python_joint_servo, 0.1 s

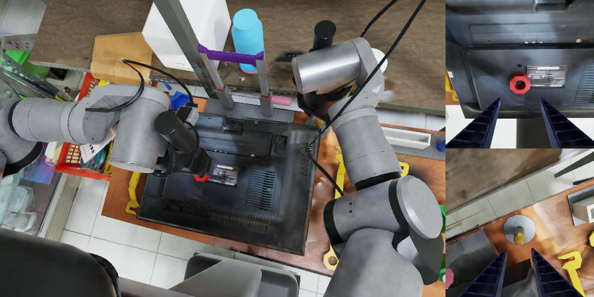R joints -56 -29 31 -56 -44 85 -44, 465 -223 80, 9 -4 -100, -39 -92 0, 39. L joints -71 41 -66 -114 73 92 3, 271 50 179, 0 -2 -100, -2 -100 2, 61. Camera 179 -173 854, 22 23 -95, 18 -96 -20
right.servo_j([-0.985, -0.502, 0.543, -0.977, -0.772, 1.490, -0.761])
right.gripper.move(0.039)
left.servo_j([-1.237, 0.708, -1.150, -1.992, 1.267, 1.600, 0.048])
left.gripper.move(0.061)

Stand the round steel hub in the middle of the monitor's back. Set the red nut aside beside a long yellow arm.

right.servo_j([-0.988, -0.488, 0.546, -0.940, -0.767, 1.463, -0.775])
right.gripper.move(0.040)
left.servo_j([-1.224, 0.700, -1.164, -1.970, 1.253, 1.574, 0.065])
left.gripper.move(0.062)
